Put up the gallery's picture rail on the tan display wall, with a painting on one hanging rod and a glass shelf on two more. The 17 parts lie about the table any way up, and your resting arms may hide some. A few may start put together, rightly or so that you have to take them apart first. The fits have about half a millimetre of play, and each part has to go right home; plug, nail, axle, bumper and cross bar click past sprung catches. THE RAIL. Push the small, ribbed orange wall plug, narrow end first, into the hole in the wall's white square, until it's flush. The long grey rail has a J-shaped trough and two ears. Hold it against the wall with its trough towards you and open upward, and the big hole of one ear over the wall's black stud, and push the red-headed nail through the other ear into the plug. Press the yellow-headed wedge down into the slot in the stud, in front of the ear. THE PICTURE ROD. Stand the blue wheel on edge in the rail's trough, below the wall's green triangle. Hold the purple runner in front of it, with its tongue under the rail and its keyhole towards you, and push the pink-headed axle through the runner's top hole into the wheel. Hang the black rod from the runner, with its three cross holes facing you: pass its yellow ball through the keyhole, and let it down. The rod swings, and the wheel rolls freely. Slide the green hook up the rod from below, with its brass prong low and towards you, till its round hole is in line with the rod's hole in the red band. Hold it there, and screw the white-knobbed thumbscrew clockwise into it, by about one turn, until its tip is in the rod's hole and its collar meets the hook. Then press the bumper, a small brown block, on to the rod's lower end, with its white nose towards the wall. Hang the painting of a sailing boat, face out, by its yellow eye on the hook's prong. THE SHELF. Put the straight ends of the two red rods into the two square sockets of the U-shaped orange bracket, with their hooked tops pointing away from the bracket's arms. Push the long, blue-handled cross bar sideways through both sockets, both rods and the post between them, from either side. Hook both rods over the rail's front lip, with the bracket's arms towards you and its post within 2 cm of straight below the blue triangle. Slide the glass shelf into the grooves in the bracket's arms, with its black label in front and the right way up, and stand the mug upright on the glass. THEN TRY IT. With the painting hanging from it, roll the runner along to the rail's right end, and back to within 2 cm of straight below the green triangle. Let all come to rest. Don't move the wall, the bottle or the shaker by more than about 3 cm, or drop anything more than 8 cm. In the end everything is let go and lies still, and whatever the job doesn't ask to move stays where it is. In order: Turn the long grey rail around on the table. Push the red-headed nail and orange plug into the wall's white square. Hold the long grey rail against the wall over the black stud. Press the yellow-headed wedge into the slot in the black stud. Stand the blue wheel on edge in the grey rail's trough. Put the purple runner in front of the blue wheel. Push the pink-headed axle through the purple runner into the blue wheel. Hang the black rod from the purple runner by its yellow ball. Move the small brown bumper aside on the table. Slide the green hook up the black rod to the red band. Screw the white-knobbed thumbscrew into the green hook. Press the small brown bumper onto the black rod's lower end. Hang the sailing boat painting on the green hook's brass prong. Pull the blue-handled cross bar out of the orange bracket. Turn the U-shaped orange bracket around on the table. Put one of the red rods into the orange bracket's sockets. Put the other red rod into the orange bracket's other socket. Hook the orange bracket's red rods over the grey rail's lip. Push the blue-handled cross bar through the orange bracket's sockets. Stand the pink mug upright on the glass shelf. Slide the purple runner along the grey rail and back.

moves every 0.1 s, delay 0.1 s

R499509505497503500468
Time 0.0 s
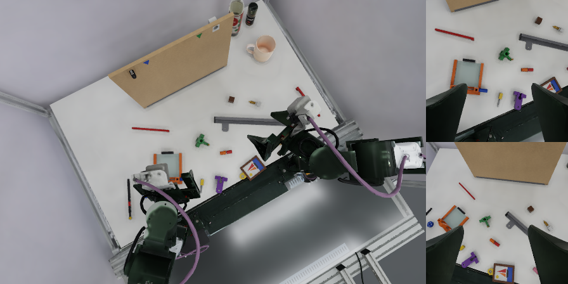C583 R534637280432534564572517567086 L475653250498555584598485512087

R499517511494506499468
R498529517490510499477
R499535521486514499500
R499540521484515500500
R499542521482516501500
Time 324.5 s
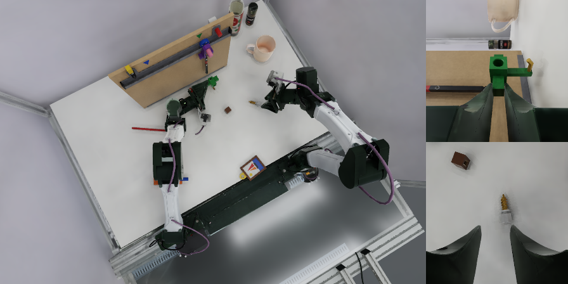C583 R557721320424561523540516590038 L500724342588500548500600500014

R500518504513492500500 L492508505
R500519502510494500500 L490509508
R500519500506495500500 L489513506497501501490
R498519499504496500500 L489517506495501501490
R496519498502497500500 L490519506494501501490
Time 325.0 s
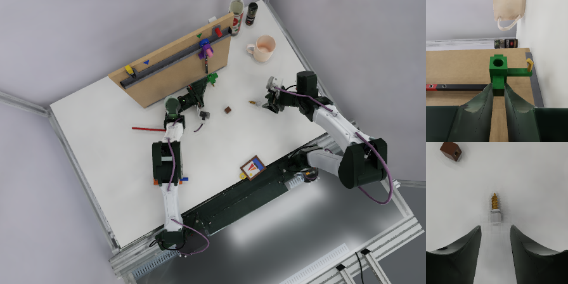C583 R558723322423558526535503594038 L499721345588498547499600505014

R496522496 L490519507494501501490
R495522496 L490520507494501500490
R496520496499498500500 L491519504494501500490
R496517495 L492520502493500500490
R497514493 L493520500493501500490
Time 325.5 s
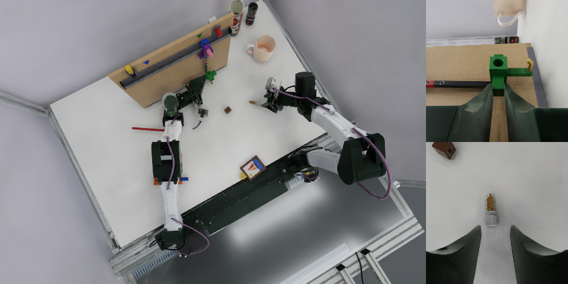C583 R557726324423558528534500594038 L498721348588498547499600506014

R497513492 L494518499493501500490
R497514491497498499500 L494518499493501500490
R497514491497498499500 L494518499493500500490
R498513492497498499500 L494516499494500500490
R499508495 L496512500496500500490
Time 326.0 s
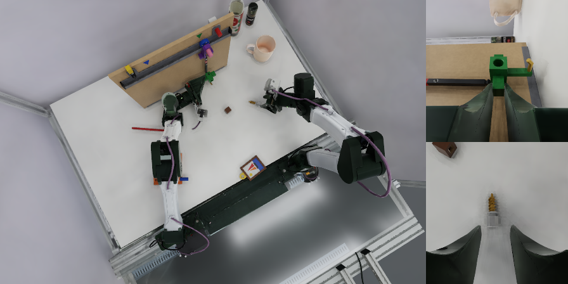C583 R557729322423558526533502595038 L496724348588500547499600501014

R500503499 L499507499
L501502499
L502497500
L502496500
L502497500
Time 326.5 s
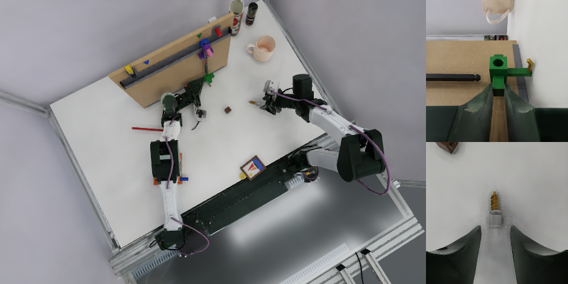C583 R557730322423558525532501595038 L495727347588501547499600498014

L502497500
L502497500
L501497500
L501497500
L501497500
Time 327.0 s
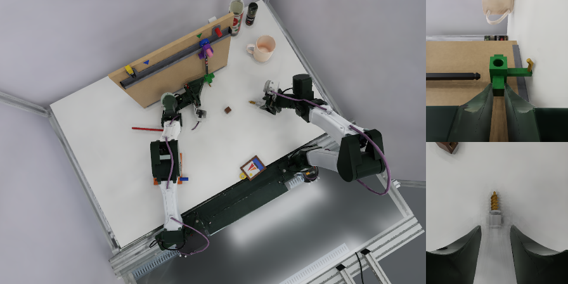C583 R557730322423558525532501595038 L495727347588501547499600499014

L501497500
L501497500
L501497500
L501497500
L501497500
L501497500
R498504500 L501497500
R496507500 L501497500
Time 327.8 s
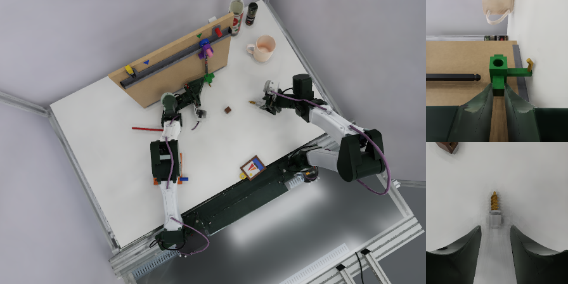C583 R557730322423559525532501595038 L496727347588501547499600499014

R495510501 L501497500
R495510502501499501500 L500498500
R496507504
R496505505
R495504505
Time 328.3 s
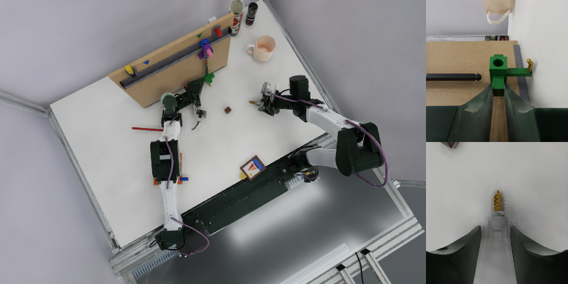C583 R556734321423559523530503595038 L496726347588501547499600499014

R494504504
R496503503
R498501503
R499501502
hold
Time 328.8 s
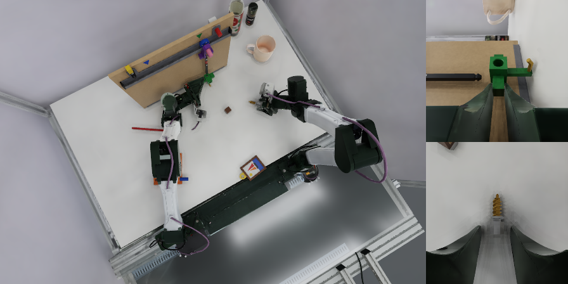C583 R554735322422558523529501596038 L496726347588501547499600499014

hold
hold
hold
hold
R501501501499500499462
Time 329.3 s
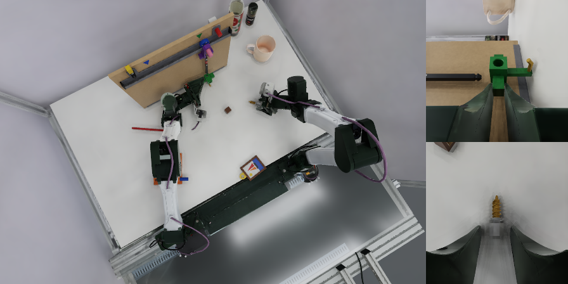C583 R554735322422557524530501595038 L496726347588501547499600499014

R502501500499500499462
R502501500499500499476
R502501500500500499484
R502501500500500499484
R501501500500500499484
R501491500
R502480500
R501471500
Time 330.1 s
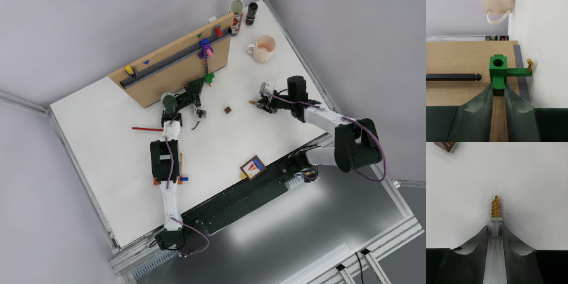C583 R554735322422558523530502595017 L496726347588501547499600499014

R500462502
R499467505
R499478504
R500490501
R500492502
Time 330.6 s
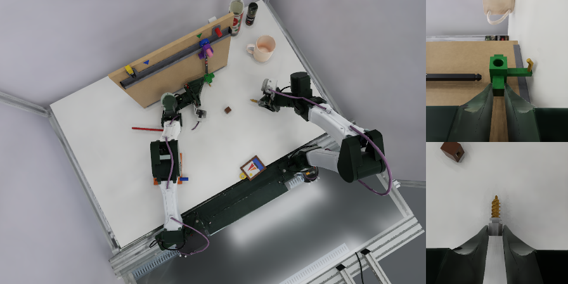C583 R554728321422559522530504595017 L496726347588501547499600499014

R499491504
R498490506504500501490
R498490507504500501490
R498490506504500501490
R499493505503500501490
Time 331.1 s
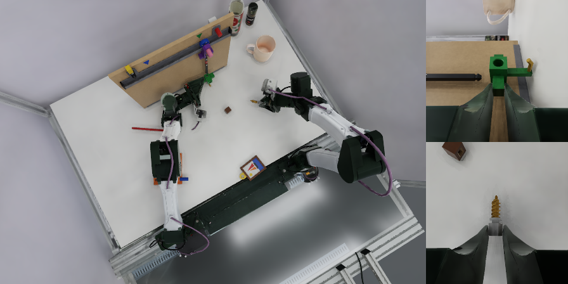C583 R554727321423559523531504595017 L496726347588501547499600499014

R499497502
hold
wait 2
R487497503501506500490
R475493506501511501490
R462489510502517502490
